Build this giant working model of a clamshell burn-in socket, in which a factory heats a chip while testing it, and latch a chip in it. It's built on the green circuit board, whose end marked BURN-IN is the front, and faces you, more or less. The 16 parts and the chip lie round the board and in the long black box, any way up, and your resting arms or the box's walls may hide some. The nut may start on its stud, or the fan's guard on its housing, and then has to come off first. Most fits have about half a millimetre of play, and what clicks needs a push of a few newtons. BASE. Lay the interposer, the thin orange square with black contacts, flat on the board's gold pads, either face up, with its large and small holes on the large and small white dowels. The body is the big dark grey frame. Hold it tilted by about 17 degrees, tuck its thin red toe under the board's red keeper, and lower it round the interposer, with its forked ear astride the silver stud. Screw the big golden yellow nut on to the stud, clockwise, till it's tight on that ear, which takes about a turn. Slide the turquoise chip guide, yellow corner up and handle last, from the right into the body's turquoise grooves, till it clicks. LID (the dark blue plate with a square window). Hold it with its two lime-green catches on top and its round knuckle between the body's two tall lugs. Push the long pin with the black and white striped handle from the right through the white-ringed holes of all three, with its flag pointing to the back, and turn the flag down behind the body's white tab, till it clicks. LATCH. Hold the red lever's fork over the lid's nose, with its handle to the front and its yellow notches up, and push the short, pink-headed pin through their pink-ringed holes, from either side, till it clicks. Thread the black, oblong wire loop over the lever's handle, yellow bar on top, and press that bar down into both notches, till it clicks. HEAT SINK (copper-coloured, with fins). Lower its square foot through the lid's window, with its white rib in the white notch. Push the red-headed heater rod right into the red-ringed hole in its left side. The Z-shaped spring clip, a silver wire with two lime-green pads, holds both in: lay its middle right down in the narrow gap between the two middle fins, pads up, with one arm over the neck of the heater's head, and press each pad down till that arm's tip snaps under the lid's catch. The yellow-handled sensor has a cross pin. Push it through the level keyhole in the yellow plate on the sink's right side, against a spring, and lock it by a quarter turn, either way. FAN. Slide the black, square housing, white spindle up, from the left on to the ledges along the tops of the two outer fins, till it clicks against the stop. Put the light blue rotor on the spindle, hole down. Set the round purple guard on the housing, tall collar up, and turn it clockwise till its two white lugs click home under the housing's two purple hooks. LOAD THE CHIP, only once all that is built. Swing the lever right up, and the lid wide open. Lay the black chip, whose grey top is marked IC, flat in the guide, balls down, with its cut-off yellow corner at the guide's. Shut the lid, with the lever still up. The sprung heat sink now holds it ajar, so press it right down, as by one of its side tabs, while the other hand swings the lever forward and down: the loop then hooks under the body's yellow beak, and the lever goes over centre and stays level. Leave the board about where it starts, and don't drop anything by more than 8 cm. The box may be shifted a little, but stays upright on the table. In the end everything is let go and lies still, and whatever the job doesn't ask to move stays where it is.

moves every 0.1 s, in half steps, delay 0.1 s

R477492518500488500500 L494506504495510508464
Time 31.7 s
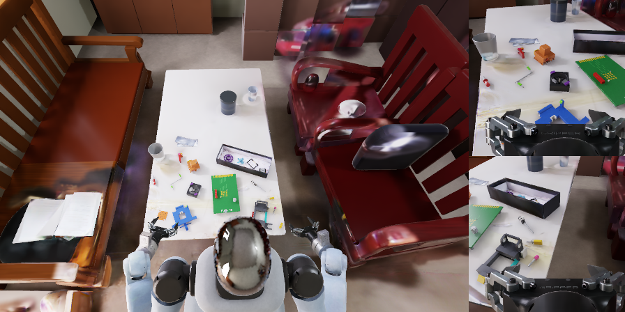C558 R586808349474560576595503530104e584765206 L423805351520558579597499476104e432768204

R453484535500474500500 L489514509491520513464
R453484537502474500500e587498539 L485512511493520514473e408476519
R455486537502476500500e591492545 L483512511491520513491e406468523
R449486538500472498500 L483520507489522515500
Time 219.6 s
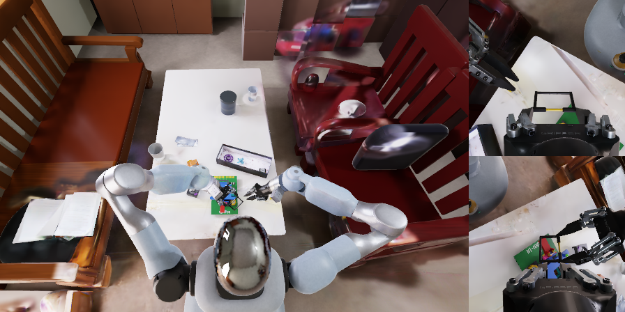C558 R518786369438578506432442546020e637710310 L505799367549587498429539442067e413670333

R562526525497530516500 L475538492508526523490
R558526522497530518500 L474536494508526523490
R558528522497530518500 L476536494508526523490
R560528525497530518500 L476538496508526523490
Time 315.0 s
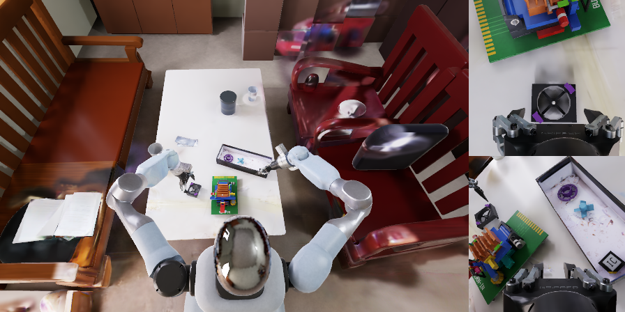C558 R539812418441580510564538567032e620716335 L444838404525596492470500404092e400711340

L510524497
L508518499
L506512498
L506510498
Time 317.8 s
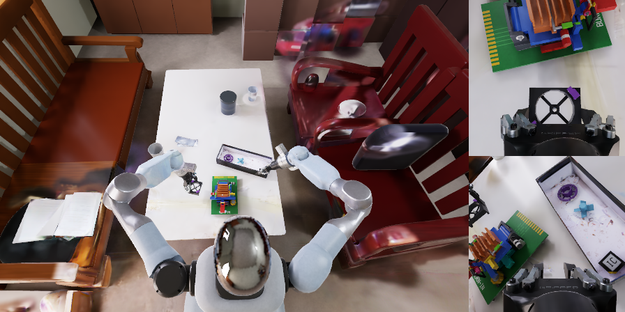C558 R539812418441580510564538567032e620716335 L452830401525597494480499402078e399706338

L595434469502476498490
L595434467500476496490
L566464477500486496490
L533494488
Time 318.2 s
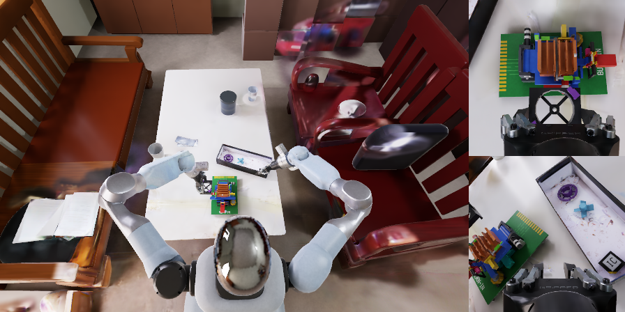C558 R539812418441580510564538567032e620716335 L468819396526597500499500400078e397701336

L512510495500498500490
L514508495
L514506495
L514508495500498500490
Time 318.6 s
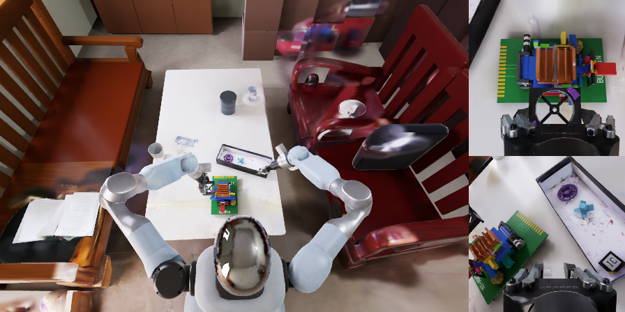C558 R539812418441580510564538567032e620716335 L471820395526597501501500400078e398701336

L512508495e512490507
L512504495e514484507
L504500498
L502496500
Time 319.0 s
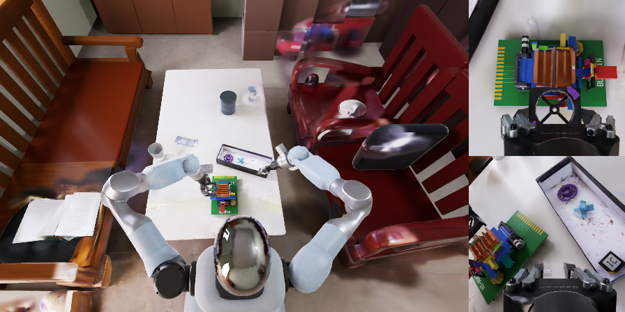C558 R539812418441580510564538567032e620716335 L473822395526597501502500400078e399700337

L504496500
L504496500
L504496498
L504498498
L502498500
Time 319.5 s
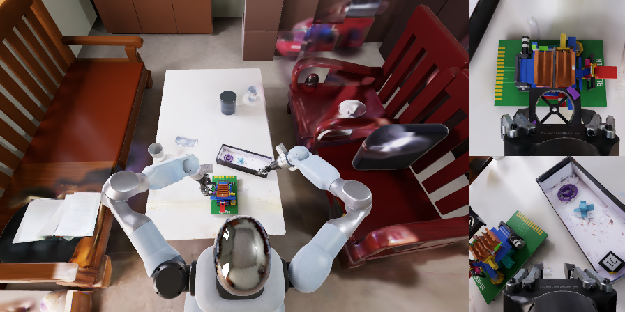C558 R539812418441580510564538567032e620716335 L473822395526597501502500400078e400700337

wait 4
L504502500500500498490
L510504501
L510506501500500498490
L506504500
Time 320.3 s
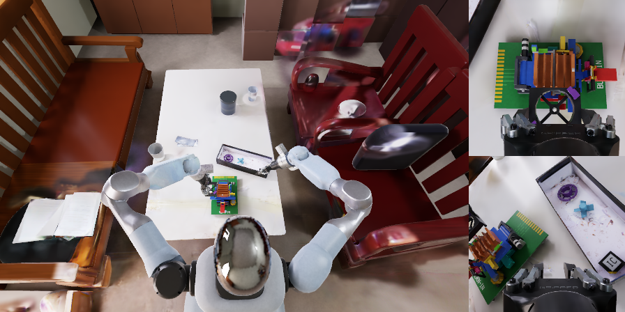C558 R539812418441580510564538567032e620716335 L475822394527596501501500400078e400700338

hold
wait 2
L504502500
L510500501
L512500499
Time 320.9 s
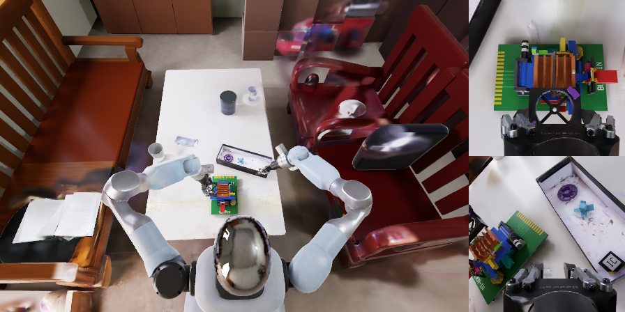C558 R539812418441580510564538567032e620716335 L475822395527596501502500400078e400700338

L512500499
L512502499
L514500499e515484509
L514500499e517482509
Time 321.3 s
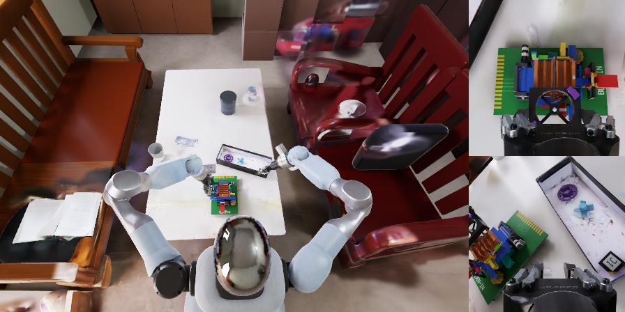C558 R539812418441580510564538567032e620716335 L478822395528596501502500400078e402700339

L508500501
L508500501
L508500501
L512500499
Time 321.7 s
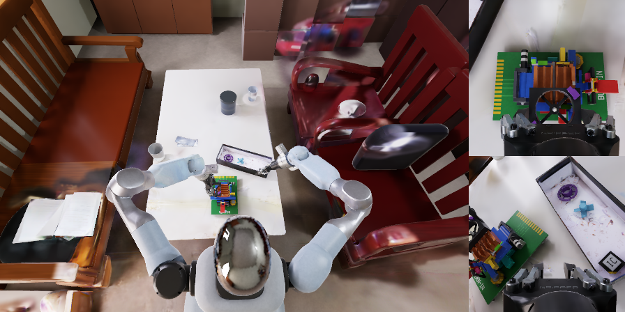C558 R539812418441580510564538567032e620716335 L480822395527596501502500400078e404698341

L512500499e517484507
L514500499e519482507
L508500501
L508500501
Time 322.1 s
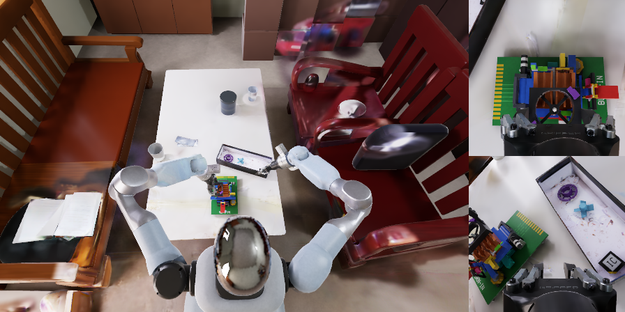C558 R539812418441580510564538567032e620716335 L483822395527596501502500400078e407697342

L512500501
L514500499
L516500499e519486507
L514500501e521482508
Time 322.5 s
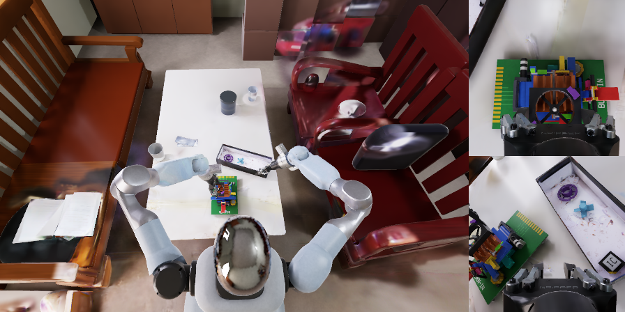C558 R539812418441580510564538567032e620716335 L485822395527596501502500400078e409696343

L514500501
L500500500500500500490
hold
hold
